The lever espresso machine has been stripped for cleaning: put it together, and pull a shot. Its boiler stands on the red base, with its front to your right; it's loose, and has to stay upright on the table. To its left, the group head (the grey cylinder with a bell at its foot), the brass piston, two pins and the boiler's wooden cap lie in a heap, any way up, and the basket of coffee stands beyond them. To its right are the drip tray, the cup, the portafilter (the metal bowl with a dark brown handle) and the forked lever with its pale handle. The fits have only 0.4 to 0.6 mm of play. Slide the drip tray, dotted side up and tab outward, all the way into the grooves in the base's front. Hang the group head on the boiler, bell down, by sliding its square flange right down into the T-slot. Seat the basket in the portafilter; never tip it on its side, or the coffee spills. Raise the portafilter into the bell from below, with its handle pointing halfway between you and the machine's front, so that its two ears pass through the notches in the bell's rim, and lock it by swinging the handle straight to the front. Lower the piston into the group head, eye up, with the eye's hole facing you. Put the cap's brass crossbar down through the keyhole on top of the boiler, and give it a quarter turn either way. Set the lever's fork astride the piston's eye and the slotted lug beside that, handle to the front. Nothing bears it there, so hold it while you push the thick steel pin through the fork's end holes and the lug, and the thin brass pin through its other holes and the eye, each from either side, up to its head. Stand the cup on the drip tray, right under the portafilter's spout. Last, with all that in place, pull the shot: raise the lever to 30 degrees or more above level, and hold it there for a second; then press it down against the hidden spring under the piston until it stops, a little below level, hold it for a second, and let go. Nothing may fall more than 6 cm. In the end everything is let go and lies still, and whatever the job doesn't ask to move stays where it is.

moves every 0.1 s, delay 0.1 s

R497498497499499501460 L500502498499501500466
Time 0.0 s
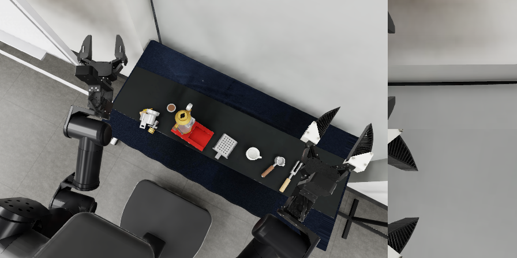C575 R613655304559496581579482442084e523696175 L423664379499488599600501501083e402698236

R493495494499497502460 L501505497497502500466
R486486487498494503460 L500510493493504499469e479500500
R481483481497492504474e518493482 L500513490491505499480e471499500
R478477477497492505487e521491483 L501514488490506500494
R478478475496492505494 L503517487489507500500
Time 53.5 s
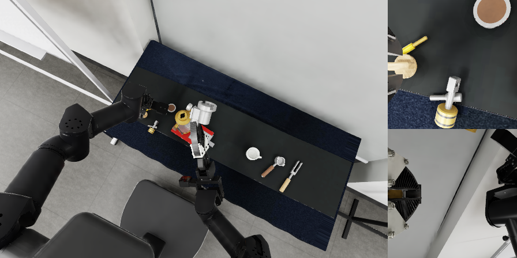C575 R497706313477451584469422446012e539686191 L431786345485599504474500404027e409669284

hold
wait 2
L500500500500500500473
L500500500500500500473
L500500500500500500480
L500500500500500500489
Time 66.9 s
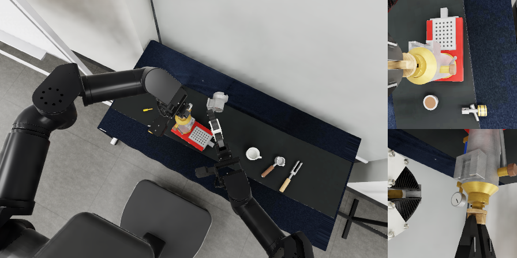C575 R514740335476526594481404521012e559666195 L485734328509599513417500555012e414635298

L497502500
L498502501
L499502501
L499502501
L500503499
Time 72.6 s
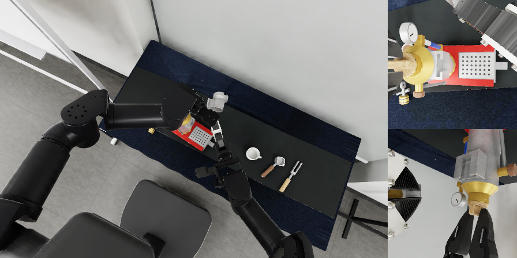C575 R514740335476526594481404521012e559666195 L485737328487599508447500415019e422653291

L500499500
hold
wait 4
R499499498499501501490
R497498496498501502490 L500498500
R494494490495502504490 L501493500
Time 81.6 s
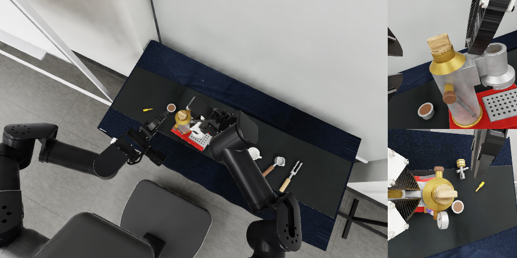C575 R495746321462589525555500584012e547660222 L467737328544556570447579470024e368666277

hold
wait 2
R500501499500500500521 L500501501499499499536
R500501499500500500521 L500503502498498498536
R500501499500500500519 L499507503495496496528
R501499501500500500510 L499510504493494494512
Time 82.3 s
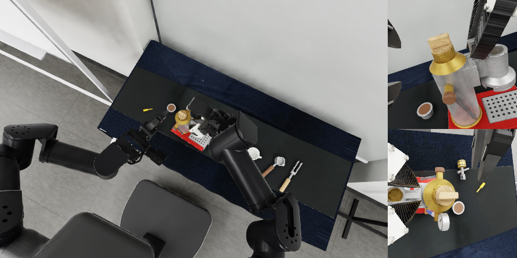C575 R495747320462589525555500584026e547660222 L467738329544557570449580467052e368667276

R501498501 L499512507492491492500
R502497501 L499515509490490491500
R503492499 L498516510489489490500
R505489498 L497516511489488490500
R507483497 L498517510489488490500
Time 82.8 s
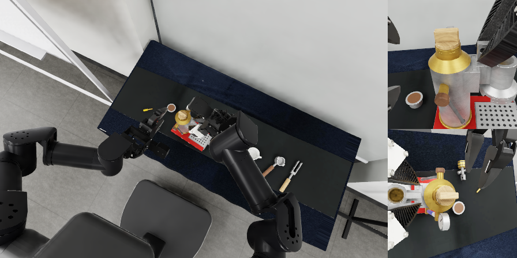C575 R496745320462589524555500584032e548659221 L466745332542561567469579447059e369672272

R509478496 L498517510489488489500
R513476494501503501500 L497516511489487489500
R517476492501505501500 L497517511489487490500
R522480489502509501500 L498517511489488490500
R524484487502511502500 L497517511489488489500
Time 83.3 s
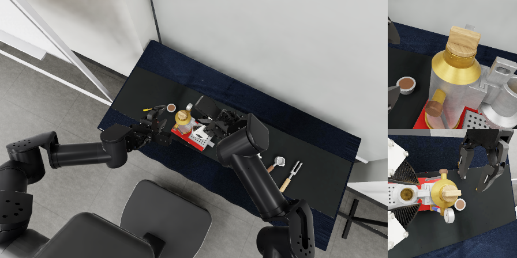C575 R502735317463589527559500581032e553657217 L466754336540566563496570429059e371678267

R527489483501515503500 L496517511489488489500
R530491482501518503500 L496517511488488490500
R530491481502518504500 L496517511488488490500
R530492480502518504500 L497517512489487490500
R531494480502519504500 L496518511489487490500
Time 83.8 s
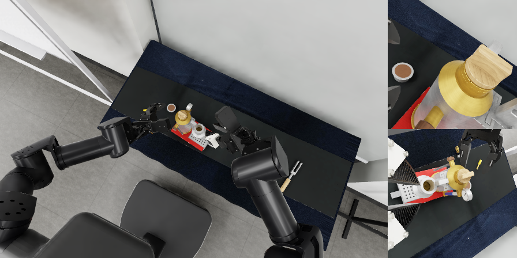C575 R517730309469586540579501561032e558663203 L465763340541571557524553418059e374682263

R530494480502519504500 L497518510489488489500
R530499480501519504500 L496518511489488490500
R530502481502519504500 L496518510488487490500
R527508481502519504500 L497517510489488490500
R529512480501519504500e493513469 L496517511489488490500
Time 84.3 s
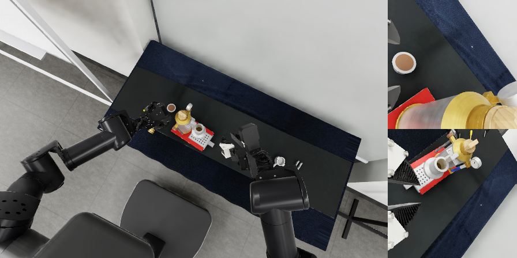C575 R532729301480583551595503532032e555674189 L465772345544573552549529418059e381686261

R520509486500512503500 L496511507493492494500
R519511487501511503500 L497509508494493494500
R524513486502515503500 L500510509492491491500
R518513486500512502500 L498509507493492494500
R515513486500511503500e494505480 L498507507495494496500
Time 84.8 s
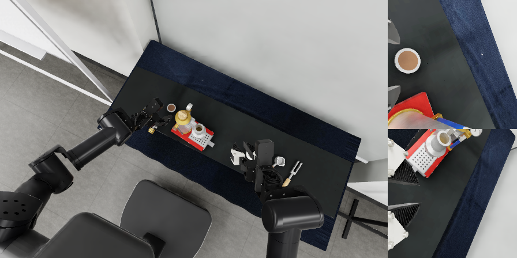C575 R545734294490582557599507508032e550680177 L464779347546574548563510423059e386688260

R523513486502514503500e492506476 L500506507495494495500
R522514484500512502500 L499505506496495496500
R518516485500512503500 L499502505498497497500
R520516487502514503500e490504478 L500501504498498497500
R519516487501512502500e498498477 L500501503
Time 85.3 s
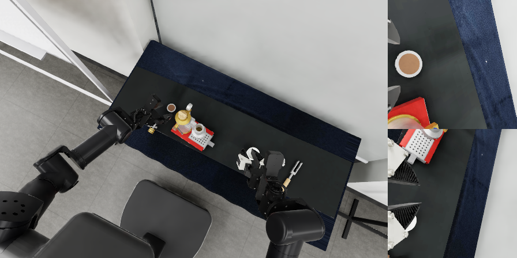C575 R553739290498580559599510490032e546684170 L464781349547575547569502427059e390688261

R518521484500511503500 L500499503
R521523485500513503500 L501498502
R520525484500512502500 L501498501
R518525486501512502500e490503484 L501498501
R519527486501512503500e488503485 L501498501
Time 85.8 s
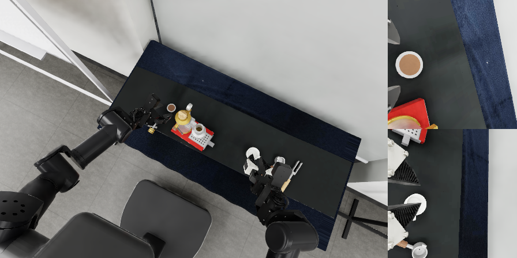C575 R565749284510579561593514467032e540686160 L463782350548575546569500428059e390688261

R520532482500512503500
R520531484500513503500
R519531485500513503500
R520531486501513502500
R521531485501513502500
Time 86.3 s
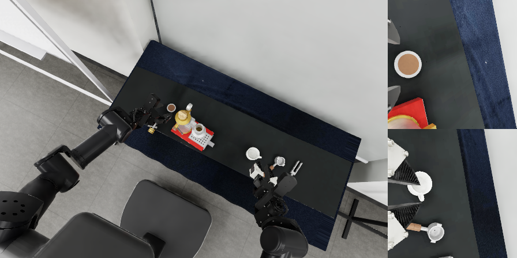C575 R576763278520579559583518448032e534688155 L464782350548574546570499428059e390688261

R517530485501512503500
R515525487501511502500
R511518491500508502500
R509515493500506502500
R510511495501505501500
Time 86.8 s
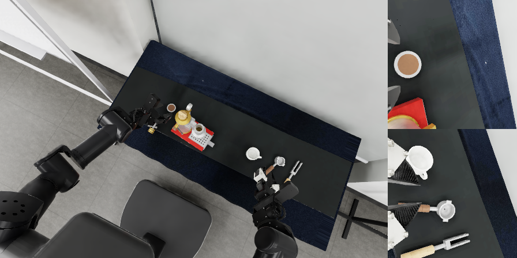C575 R584775272527579555572521434032e527691155 L464781350548574546570499428059e390688261

R509510496501505500500
R506509496500504501500
R504509496500504501500
R505506498500503501500
R505505498500503500500
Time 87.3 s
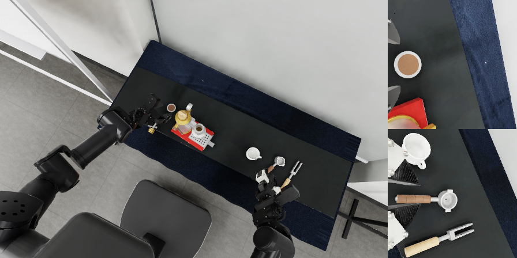C575 R587779270531579554567522429032e525692156 L464781350548574546570499428059e390688261

R506504498500503500500
R505505498
R504504498501502501500
R502501500
hold
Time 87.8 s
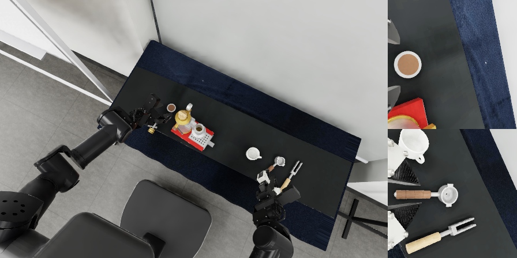C575 R589781269532579553565522427032e525693157 L464781350548574546570499428059e391688262

hold
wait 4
R503505503499500499500 L503505503
R505510506498500498500 L506510506
R505512510 L508512507
R503511510 L507510506
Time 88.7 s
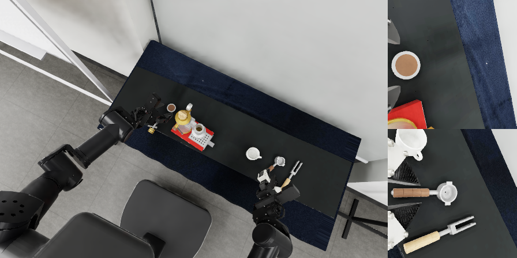C575 R591784270533579552564521426032e525693159 L465784351548574546570499428059e394688263

R504509508499499499500 L506509506500499501500
R503508506 L505507504
R502506506 L505506503
R502505504 L503505503
R502505504 L504505503
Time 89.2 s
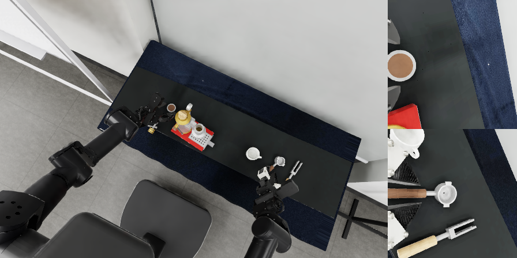C575 R592788273534579551565520427032e526694164 L467788354547575547571500429059e402686266

R502505505 L505505504
R502504505 L504504503
R500502503 L502502501
hold
hold
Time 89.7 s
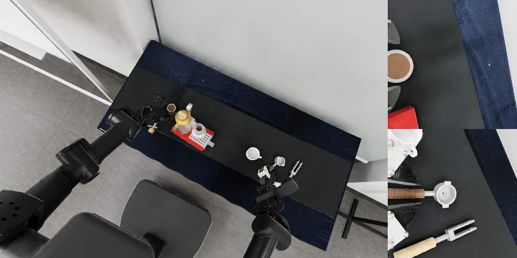C575 R593790275534579551565520427032e527694166 L468790355547575547571500429059e408684268

hold
hold
hold
hold
hold
R500500500500500500468 L500500500500500500460
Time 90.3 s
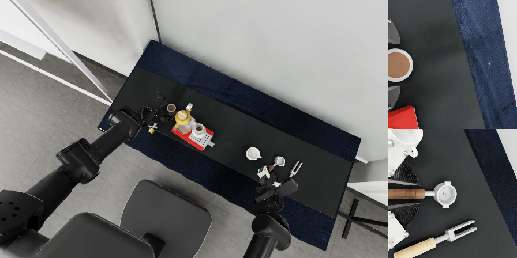C575 R593790275534579551565519427032e527694166 L468790355547575547570500429059e408684268

R500500500500500500468 L500500500500500500460
R500500500500500500475 L500500500500500500460
R500500500500500500484 L500500500500500500460
R500500500500500500483 L500500500500500500460
R500500500500500500483 L500500500500500500460
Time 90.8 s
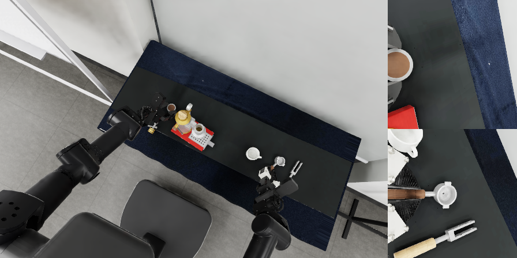C575 R593790275534579551565519427018e527694166 L469789355547575547570500429046e408684268

R500495500 L500495500
R501491500 L500491500
R501481500 L500482500
R502475498 L500476500
R504477499 L501478500
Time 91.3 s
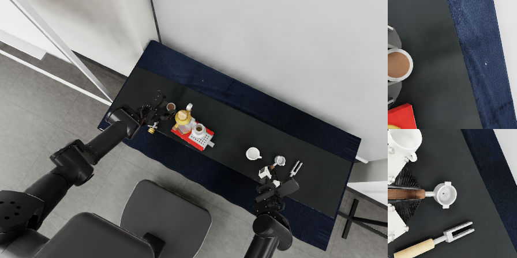C575 R592785275533579551565520427018e527694165 L468785355547575546570500429046e402686266

R504483499 L502484500
R502493498 L500494499
R501497498 L499498500
R502500498
R502500498 L498500500
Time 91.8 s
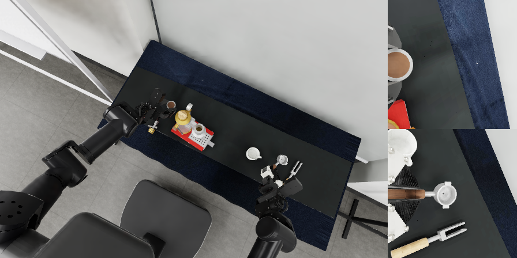C575 R593780275533579551565520427018e527693163 L469779355548575547570500429046e397686265

R502500498 L498500500
R502499499 L498501500
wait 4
R497498500500498499490
R494496499500497499490
R487493499499493498490
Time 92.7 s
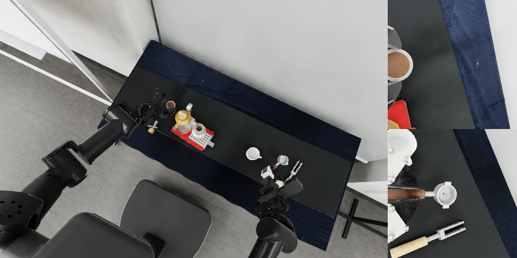C575 R593779275534579551566519427018e528693163 L469780355547575547570500429046e397686265

R482491499499490497490
R475490499499486496490
R470493497498483495490
R466497496497482495490
R464500496498481495490
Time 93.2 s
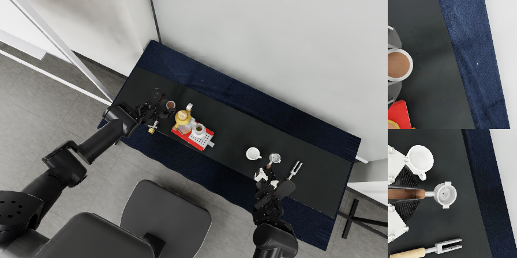C575 R582774274527578557581513443018e531689154 L469780355547575547570500429046e396687265

R464503497498481495490 L499498495
R465505495497481494490 L498497490500501500490
R464504496498481494490 L495495477500503500490
R463504497498481495490 L494492468500504500490
R468505496498483496490 L493492463500505500490
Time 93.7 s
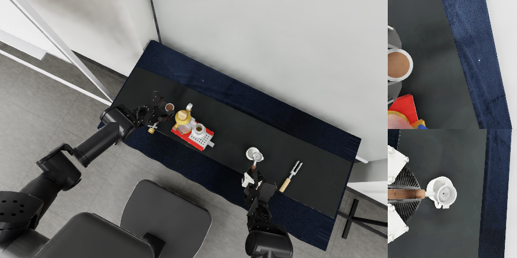C575 R566775273515577562596503472018e537683146 L467778349548575546569500428046e391688262

R474503497499486496490 L495491462500505500490
R477503497499488496490 L494491463500504500490
R483503498499492498490 L497494475500503499490
R483502499499492498490 L498494475500504499490
R481501499499489497490 L499492470500505500490
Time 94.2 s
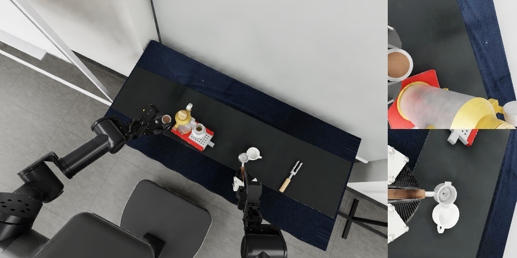C575 R555776271507578562600497493018e542679144 L464774333551574543564500423046e377689253

R476501500499487497490 L499492463500505500490
R486500500499492498490 L500495475500503500490
R485500500500492498490 L505496475499504500490
R481500500500489497490 L510494471500506500490
R476502499499487496490 L513494464500508500490
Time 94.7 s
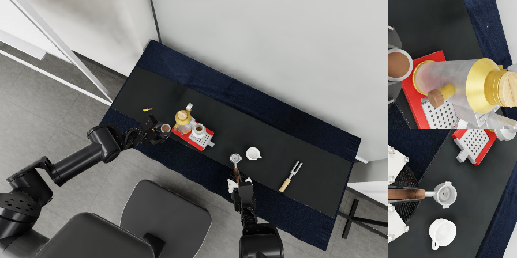C575 R547777270500579562599493510018e546676144 L465771320554574539558500419046e370688248

R477501500499488496490 L516496465500508500490
R477500501499488497490 L520496468500508500490
R477501500499488497490 L523496468500509500490
R485500500500492498490 L517497478500506500490
R484501500500491498490 L520497481500506500490
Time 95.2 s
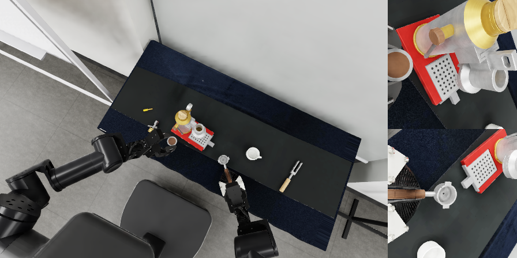C575 R536778269492580559595488529018e549673146 L474770304559575531547499412046e369688246

R482503500499489497490 L524498479501508500490
R478504500499488496490 L530497472500510499490
R485502501500492498490 L520498481500507500490
R485505499500492498490 L521499484500507500490
R485508499499491497490 L527501483501509500490
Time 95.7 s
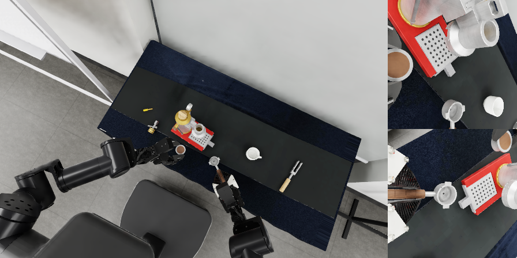C575 R528779268486581557588484544018e551673149 L484769294562575523536499407046e374690247

R480511498499490497490 L533502478500511500490
R487506501500493498490 L520502486500507500490
R489508501500495499490 L520504489501507500490
R490510501500495499490 L526507487501509501490
R487512500499494499490 L533505483500511500490
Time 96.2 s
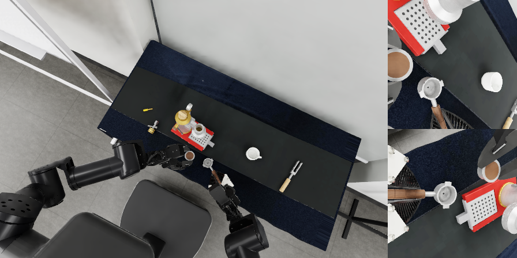C575 R522784268483582554581481555018e551674151 L496771287565575514522499402046e382691250

R491508500499496499490 L522503491501507500490
R495505502 L515506495501505500490
R496505502500498500490 L515508493501505500490
R496505501 L516508493500505500490
R497504502 L513507494500505500490
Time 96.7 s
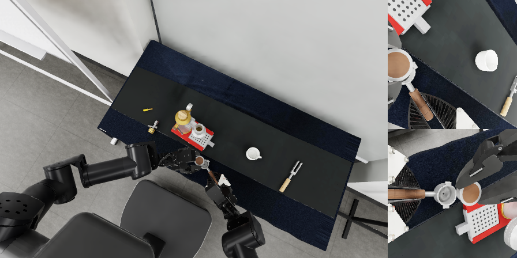C575 R519787267481583552578480559018e551675153 L506774282566574507511500401046e390692253

R497502501 L508504498501503500490
R497501501 L505504498
R498501502 L505505498500502500490
R498501502 L505505498
R498501501 L505505500
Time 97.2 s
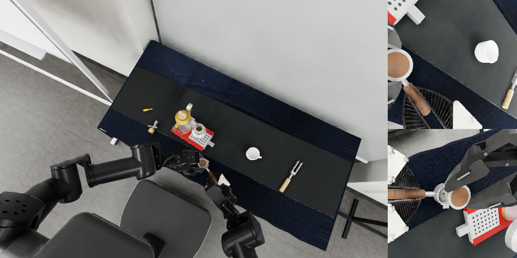C575 R519788267481583552578480560018e550676154 L510777280567574503506499400046e395693253

R498501501 L505504499501501500490
R498501501 L503504500
R498500501 L502504500
R498500502 L501503500
R498500502
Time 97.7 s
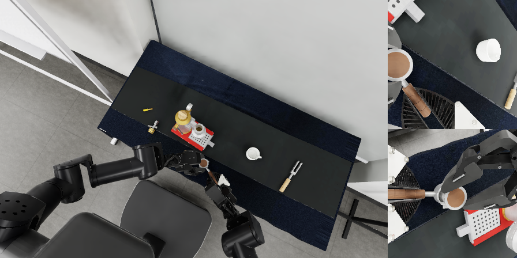C575 R519789267481583552578480560018e550676154 L511779280567575503506499400046e397693253

hold
hold
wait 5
L500501501
L500502501500501500490
L499504501
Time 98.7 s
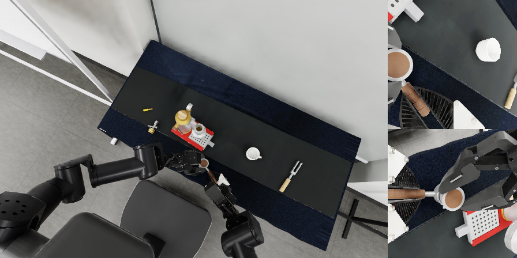C575 R519789268481583552578480560018e550676154 L512780280567574503505500400046e397693253

L499505501499501501490
L499505500
L500503501
L500503500
L500503500
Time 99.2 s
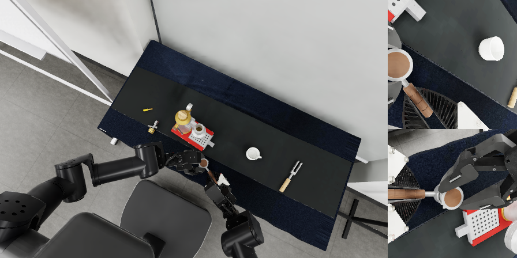C575 R519789268481583552578480560018e550676154 L511781280566575502504499400046e398693254

L500503500
L500504500
L500506500
L500507500e503498504
L499508500e503498505
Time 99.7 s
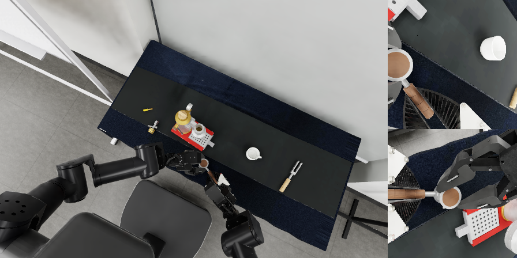C575 R519789267481583552578480560018e550676154 L512784280566575502504499400046e400693254

L499507500
L499507500
L499505501
L499503501
L500502500
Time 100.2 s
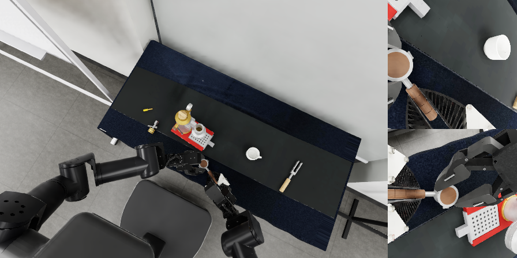C575 R519789267481583552578480560018e550676154 L512786280566575501504499400046e401692255

hold
hold
hold
hold
L499501501500500500516
L499501501500500500516
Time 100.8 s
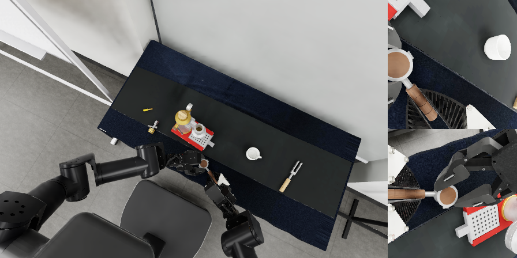C575 R519789267481583552578480560018e550676154 L512787280566575501504499400046e401692255

L499501500500500500514
L500500500500500500508
hold
hold
hold
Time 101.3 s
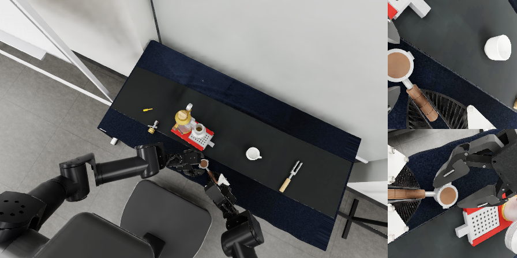C575 R519789267481583552578480560018e550676154 L512787280566575502504499400061e401692255

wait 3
L499499500
L499498500
L495494500
L492491500
R500499500 L488486500
R500498500 L486482499
